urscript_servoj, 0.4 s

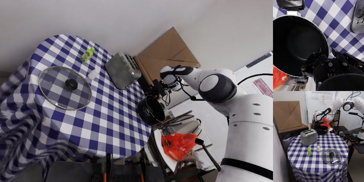R joints -13 57 -14 -73 13 128 29, 682 -287 86, -2 1 -100, 85 53 -1, 48. Camera 69 424 512, 64 -62 -45, -14 -67 73
servoj([-0.2276, 1.0014, -0.2427, -1.2780, 0.2304, 2.2401, 0.5085])
rq_move(117)

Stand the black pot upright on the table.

servoj([-0.2346, 1.0272, -0.2419, -1.2373, 0.2301, 2.2478, 0.5456])
rq_move(162)
